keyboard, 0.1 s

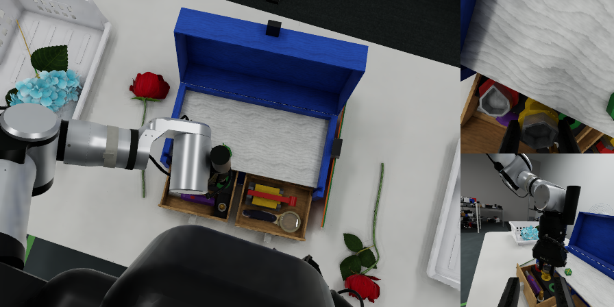R 72 854 -42, -75 -9 65, 66 -12 74, 38. L -65 996 143, 1 100 0, 95 -1 30, 39. Camera 1071, 0 98 19, 100 0 0

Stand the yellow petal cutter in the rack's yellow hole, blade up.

L> f1 x39
